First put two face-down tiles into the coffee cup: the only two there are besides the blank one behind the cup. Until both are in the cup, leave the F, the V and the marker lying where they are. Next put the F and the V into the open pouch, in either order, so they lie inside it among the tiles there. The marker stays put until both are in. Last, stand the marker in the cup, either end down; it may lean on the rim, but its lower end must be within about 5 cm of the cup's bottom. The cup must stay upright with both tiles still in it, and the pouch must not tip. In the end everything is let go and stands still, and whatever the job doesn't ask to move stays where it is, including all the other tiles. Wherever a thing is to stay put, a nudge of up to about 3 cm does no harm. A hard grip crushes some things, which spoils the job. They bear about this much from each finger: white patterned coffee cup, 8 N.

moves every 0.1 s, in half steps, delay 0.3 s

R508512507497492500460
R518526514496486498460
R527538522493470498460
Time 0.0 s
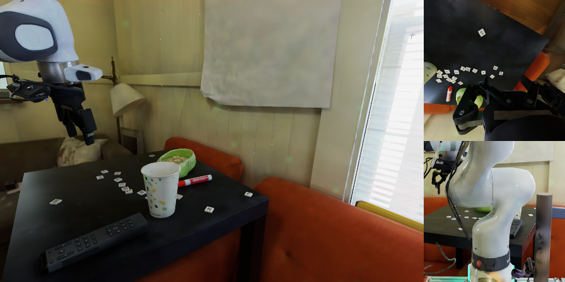C515 R406548401502598520416491553088e379437282

R536544531492460496462
R542546536489452496472
R542548539489448496482
R541548542488448497492
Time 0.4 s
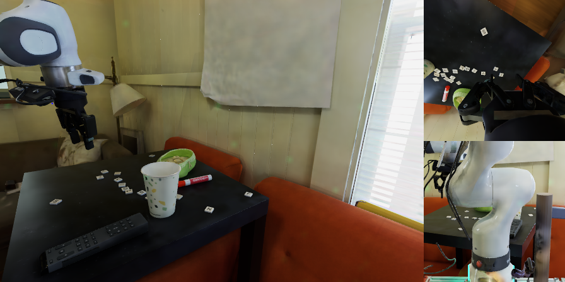C515 R407552401501598518411493545053e382437286

R541548542488446497500
R540546540489446496500
R540546537488446497500
R539542536488448497500
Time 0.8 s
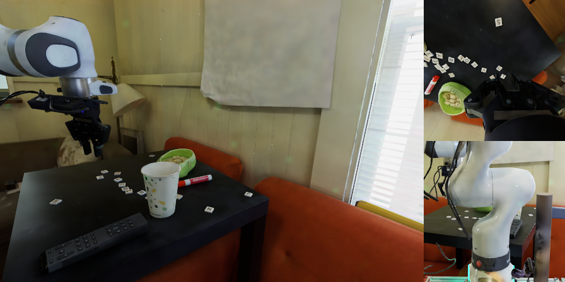C515 R413560406499599511402497518035e388437298

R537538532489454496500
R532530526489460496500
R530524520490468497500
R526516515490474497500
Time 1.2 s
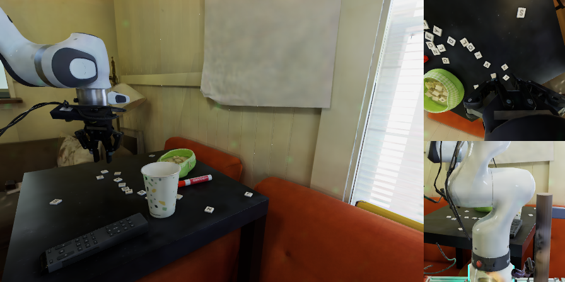C515 R417567410499600506400499494035e393439308

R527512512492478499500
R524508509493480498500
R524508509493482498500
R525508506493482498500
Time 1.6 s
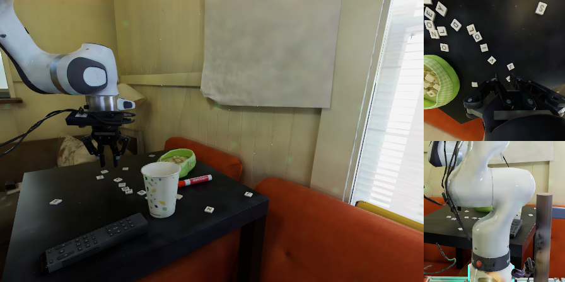C515 R419570413499600504401500484035e396440313

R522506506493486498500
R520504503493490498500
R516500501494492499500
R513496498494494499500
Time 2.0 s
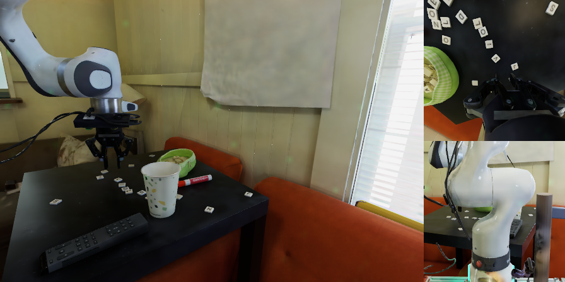C515 R420572414499600503403500477035e398441316

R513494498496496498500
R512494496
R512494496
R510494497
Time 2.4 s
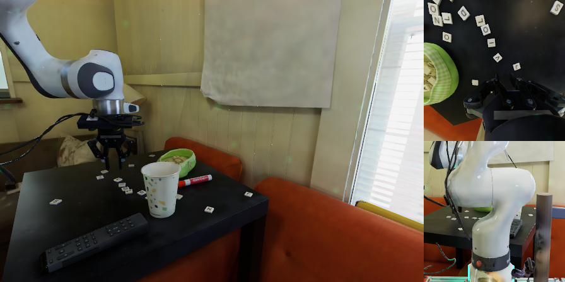C515 R421572415499600502403500475035e398442317

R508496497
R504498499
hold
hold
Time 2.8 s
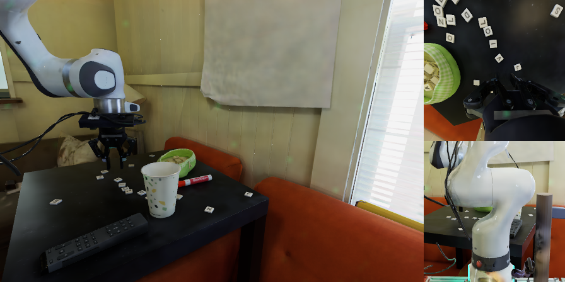C515 R422572414500600500403500474035e399442317

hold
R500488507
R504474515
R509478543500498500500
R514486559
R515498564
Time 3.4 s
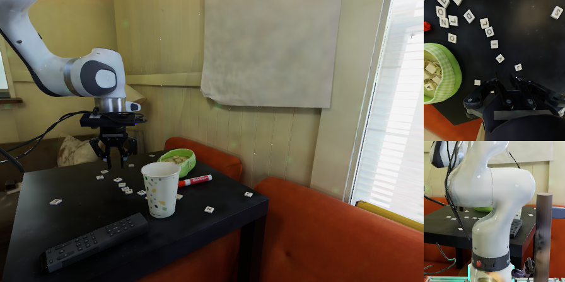C515 R423570415500600500403500474035e399442318

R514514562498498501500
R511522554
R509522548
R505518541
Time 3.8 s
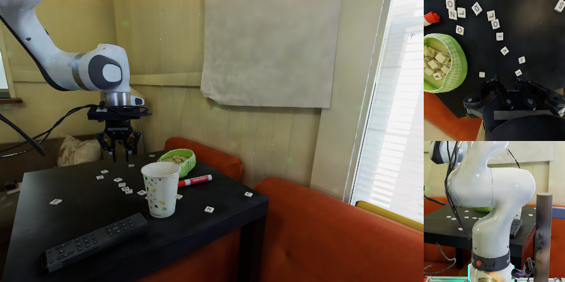C515 R425568422501600500404501473035e400444321

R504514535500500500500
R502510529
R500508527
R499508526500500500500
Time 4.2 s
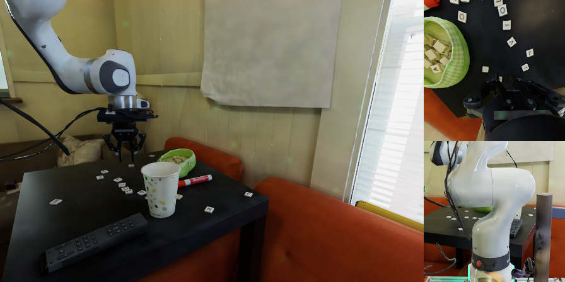C515 R427571428500600500404500472035e403447326

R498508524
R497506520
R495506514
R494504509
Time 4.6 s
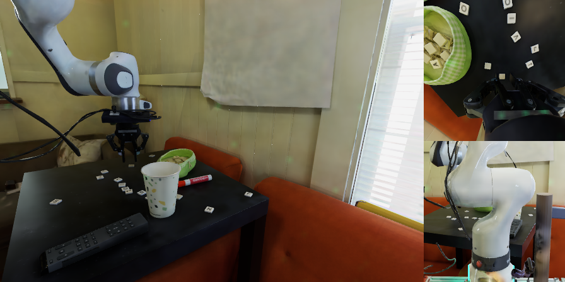C515 R428572431500600500404500471035e404448329

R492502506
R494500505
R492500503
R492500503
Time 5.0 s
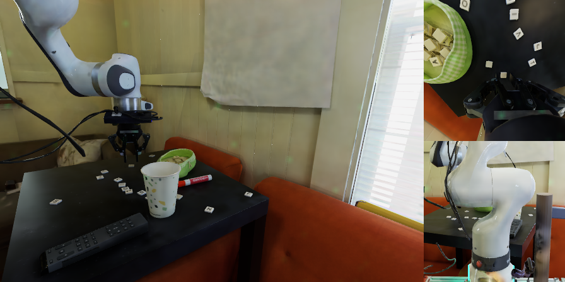C515 R428572432500600500404500471035e405449330

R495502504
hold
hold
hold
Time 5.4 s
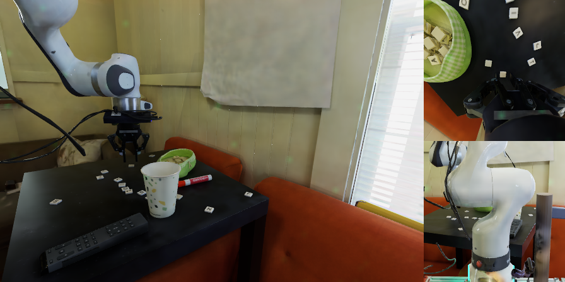C515 R427572433500600500404500471035e405449330

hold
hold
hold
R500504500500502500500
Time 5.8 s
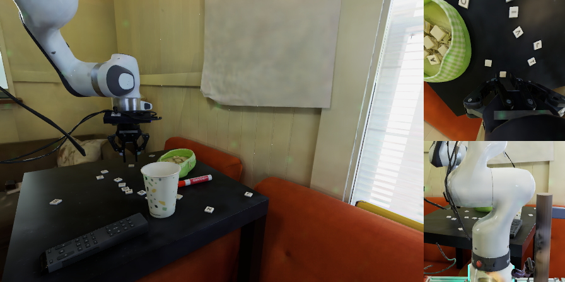C515 R428573433500600500404500471035e405449331

R502508499500506500500
R502512499
R501514502
R501518502
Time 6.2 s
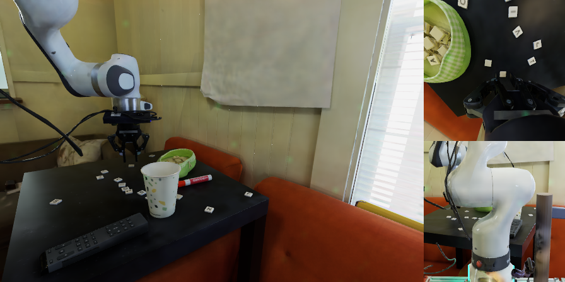C515 R427573433500600500404500473035e405450331

R501518504
R502516506
R503514508
R503514510
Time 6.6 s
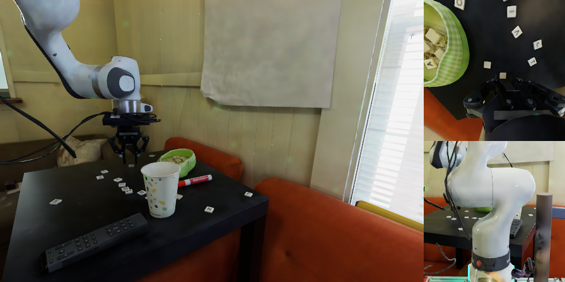C515 R427575432500600499403500474035e405450332

R503514510
R504514512
R504514512
R505514514
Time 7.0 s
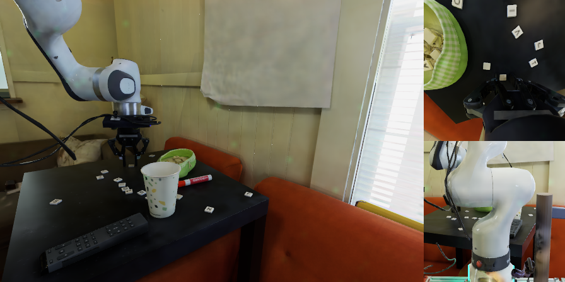C515 R427577432500600498403499474035e406451333

R504516515
R504520515
R500500500500500500500
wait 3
R500502500500500500489
R500502500500500500489
R499502498500500500469
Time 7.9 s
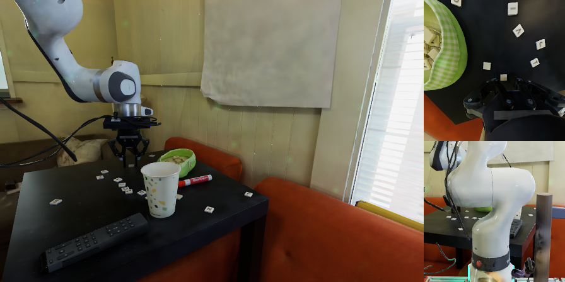C515 R427577432500600498403499474035e406451333

R499504498500500500476
R498480497500500500479
R499456496500500500483
R512418476500512500483
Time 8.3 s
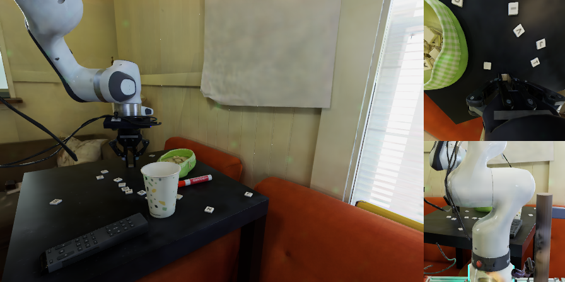C515 R428577432500600498403500474017e406451333

R527384455500522500483
R522398456503520500490
R514426465504514502490
R500464473502508503490
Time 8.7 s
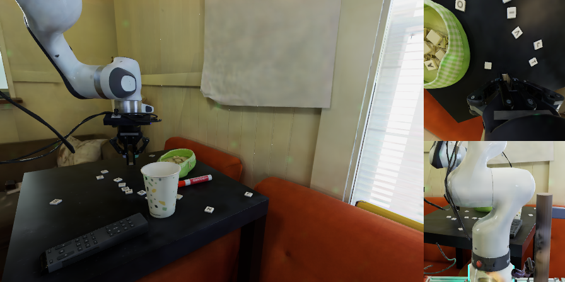C515 R429571431501600496402500478017e405450331

R492490479501504504490
R490500483502504506490
R490498487504502505490
R494494492
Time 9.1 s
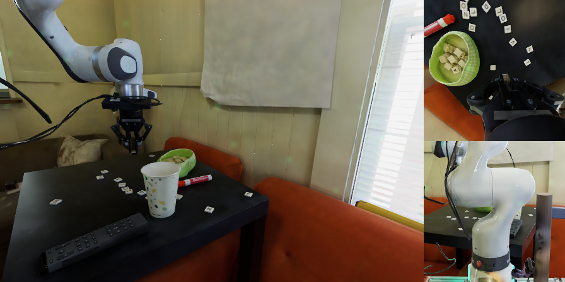C515 R432562428502600496401501483017e403446325

R498490497
R500490500
R500494503
hold
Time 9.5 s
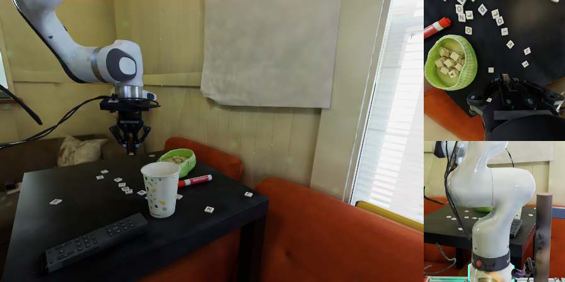C515 R431563426500600496401499485017e403446324

R498504504
R501504504
R501504504
R502502503
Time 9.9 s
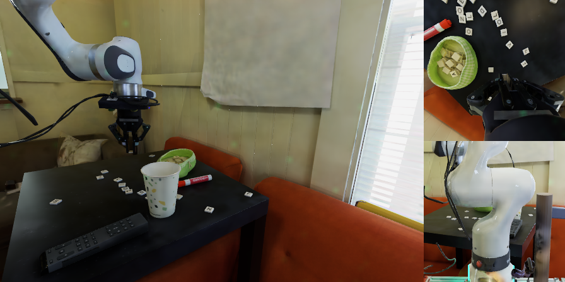C515 R431561426500600498401500485017e402445323

hold
hold
hold
hold
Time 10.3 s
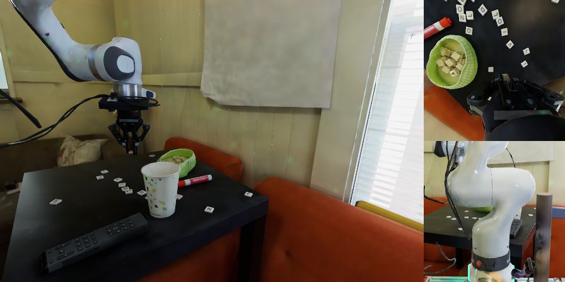C515 R431562426500600498401500484017e402445323

hold
hold
hold
hold
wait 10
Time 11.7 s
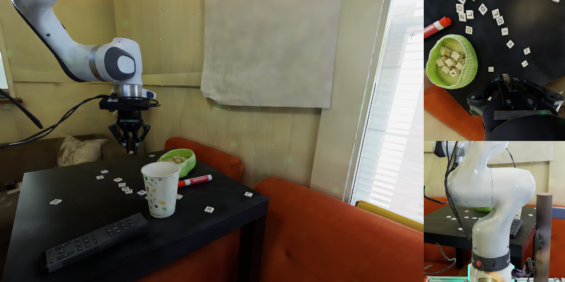C515 R431562427500600498401500484017e403445323

R510490483
R520480467
R534466445498510501490
R541452425499518498490
R542446409497522500490
R538444397497526500490
R536444391497528500490
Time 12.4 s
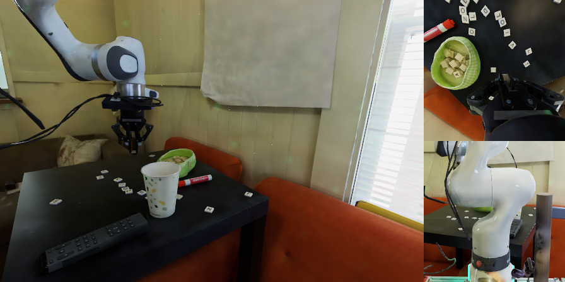C515 R436560425499600499401499487017e403444321

R535446389496530498490
R519460411496524498490
R517462412497526500490
R520462410497528500490
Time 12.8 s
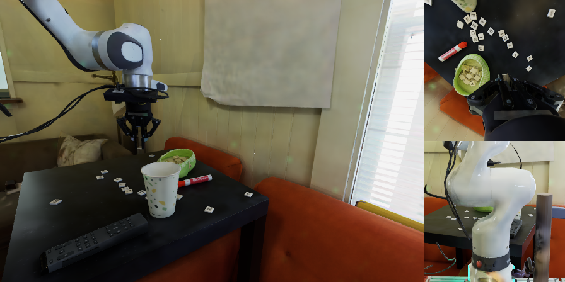C515 R444553414499600500400499498017e401441313

R529460401497532500490
R521466417497526500490
R521466414497526500490
R521466412496528501490
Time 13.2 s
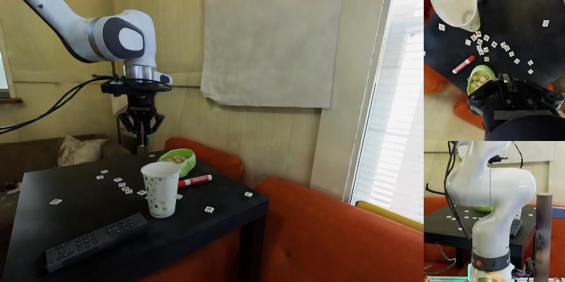C515 R450547404500600500401500511017e398438305

R527464402496532501490
R519470418497526500490
R519472416498526501490
R521472412498528501490
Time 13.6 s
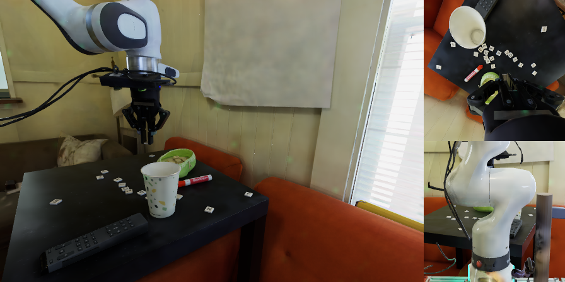C515 R456543395500600500402500522017e395437299

R527472402498532501490
R517478420497526500490
R518484417497526500490
R520488413496528501490
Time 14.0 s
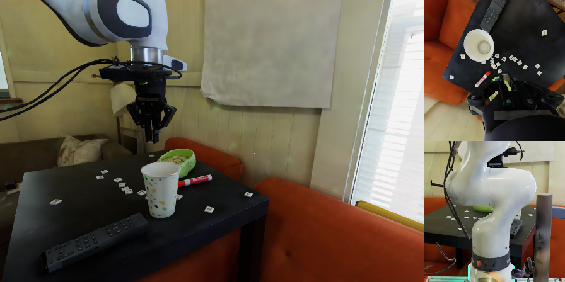C515 R461540387500600500405500532017e393437295

R523492408496528501490
R527512405496532501490
R528532407497532500490
R515534426496526498490
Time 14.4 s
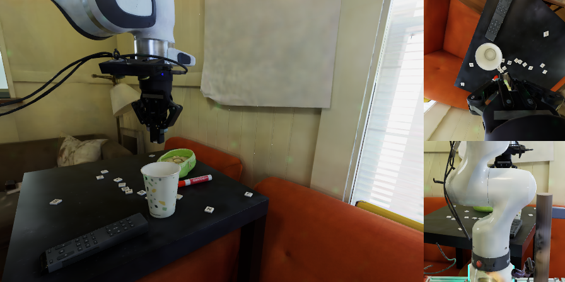C515 R468538376499600501410499544017e391436291

R506550448498524497490
R499564466498526494490
R498572477498520494490
R498576481496514495490
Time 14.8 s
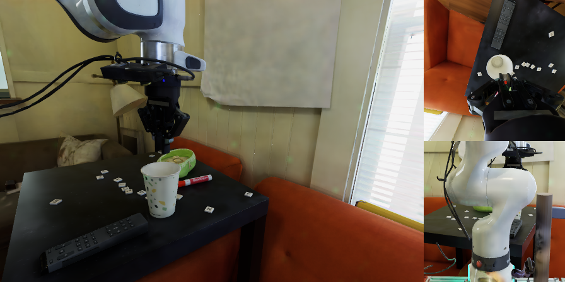C515 R471544368498600501416498554017e391436290

R501568484498510497490
R502558486498508497490
R502544486498506497490
R500534487498506497490
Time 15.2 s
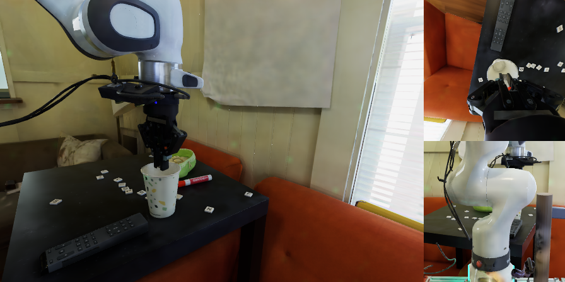C515 R471553366498600501419498559017e393436291

R502520489498504497514
R502510489498504497510
R502504489498504497510
R500500490498504497500
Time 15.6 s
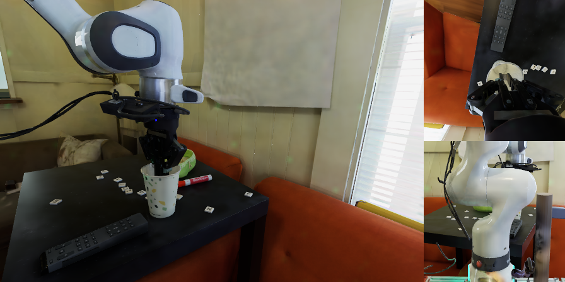C515 R471558366498600500419498559017e395437293

R500478490498504497500
R500454490498506497500
R498412491498516497500
R492376493496526498500
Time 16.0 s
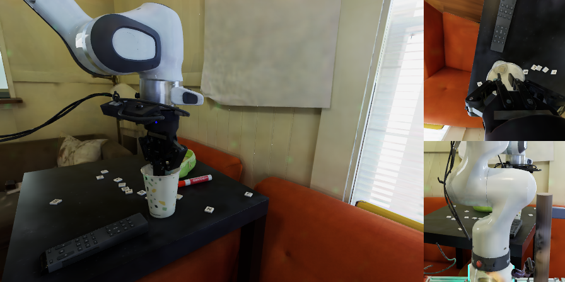C515 R471558367499600501419499559027e394437293

R478380514496532498500
R465400534496534498500
R458430544494532499500
R452474553494530502512
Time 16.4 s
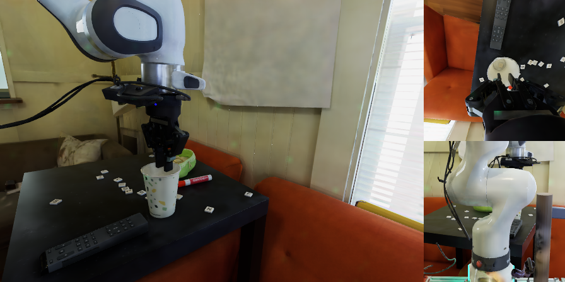C515 R472545369499600502424498565027e392436291

R453506560494530502512
R453528567495530504509
R465528551495524504500
R470536557497524502500
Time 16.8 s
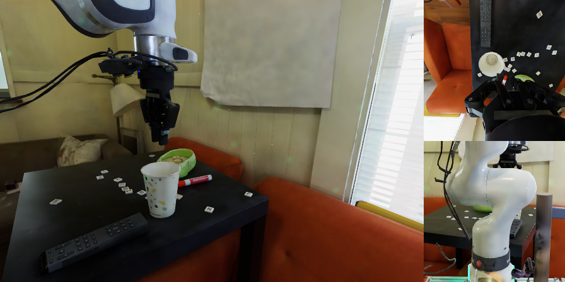C515 R466537377501600502434499575040e389436290

R474540562498526501500
R469546573498530501500
R476536558498524501500
R474540559498524501500
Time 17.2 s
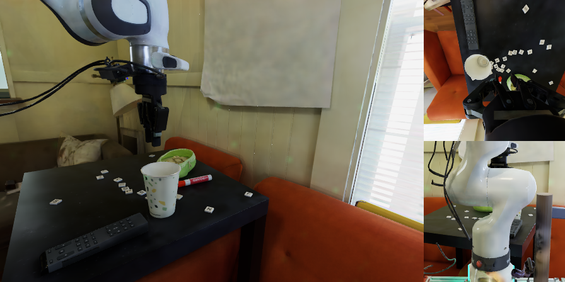C515 R460543387500600500443500582039e393437296

R474544562499526498500
R470550570499528498500
R475540556499522498500
R476542558497524500500
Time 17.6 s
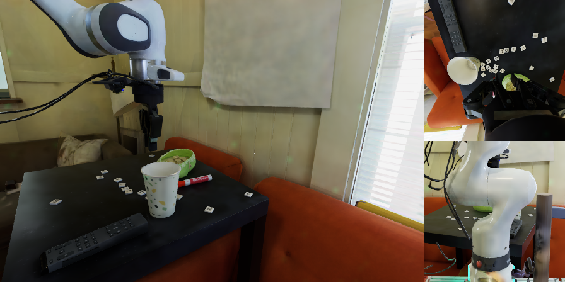C515 R456548395499600500451500587039e396438301

R479544558496526498500
R476550568498528497500
R482542553496522495500
R481546554496522495500
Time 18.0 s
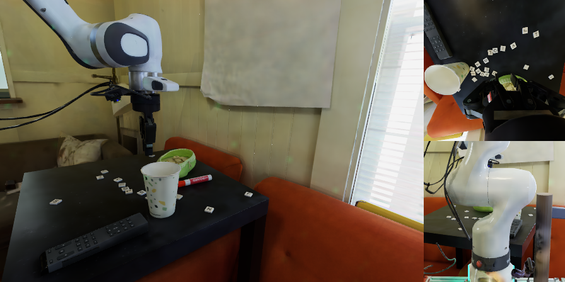C515 R451555404498600501460499592039e400439308

R481548559496524495500
R479548563496524495500
R484542552496520495500
R487538547495518494500
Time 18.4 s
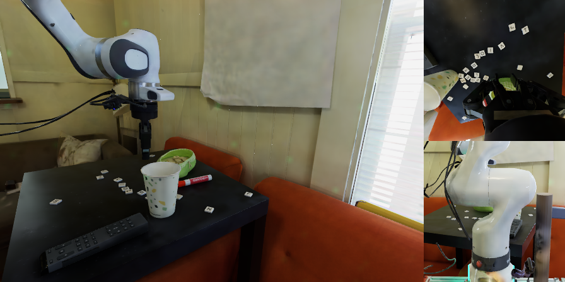C515 R447561413497600501471498596039e403442315

R491532542495516494500
R493528538497514492500
R492524533498512494500
R495522526498510494500
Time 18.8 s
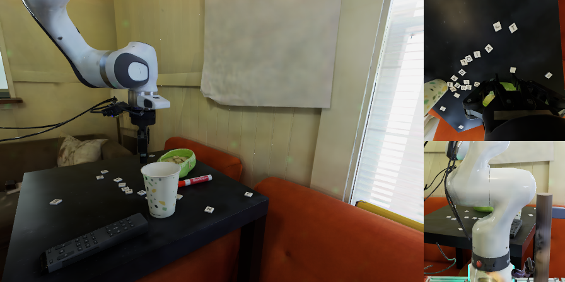C515 R443567420497600500479499598039e406445321

R497518520498508494500
R499514516497508492500
R499512516497506492500
R498512514497506492500
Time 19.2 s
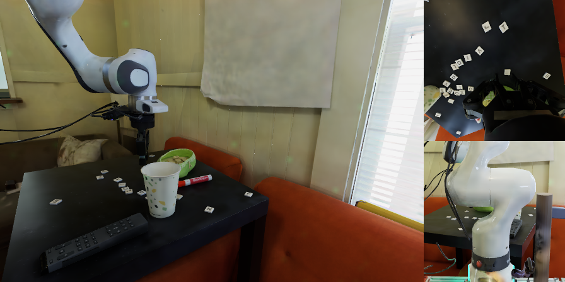C515 R441570425497600501483499598039e408447325

R498514514498506494500
R500512510498506494500
R502508506498506494500
R504504502497504492500
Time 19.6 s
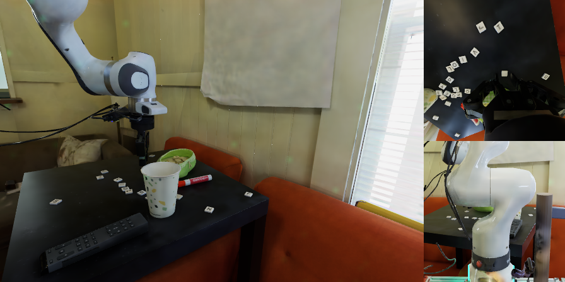C515 R440572427497600501484499599039e409448327

R504502499497504492500
R504502499497504492500
R503502498495504494500
R503502498
